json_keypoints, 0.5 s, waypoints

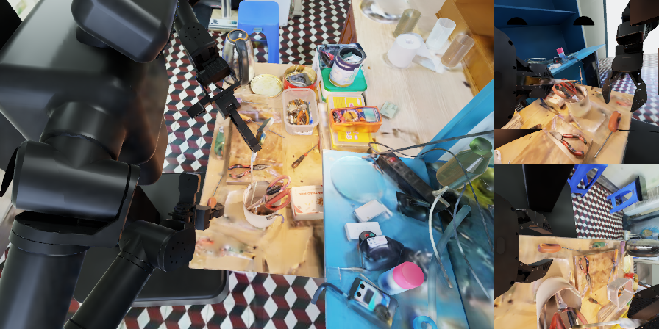R 107 -50 88, 7 57 -82, 99 -13 -1, 71. L 266 63 247, 54 -68 -49, -8 54 -84, 15. Camera 230 -412 929, 1 52 -85, 100 -2 0
{"right": {"points": [98.9, -119.0, 185.8, 62.5, -44.3, 88.1, 152.3, -56.4, 87.5]}, "left": {"points": [200.9, 144.6, 306.0, 264.9, 72.5, 232.5, 267.7, 53.6, 261.6]}}

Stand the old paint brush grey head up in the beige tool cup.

{"right": {"points": [99.2, -119.2, 185.9, 62.8, -44.4, 88.3, 152.5, -56.3, 87.7]}, "left": {"points": [223.1, 91.8, 347.9, 275.5, 19.0, 267.5, 264.3, 4.7, 275.7]}}
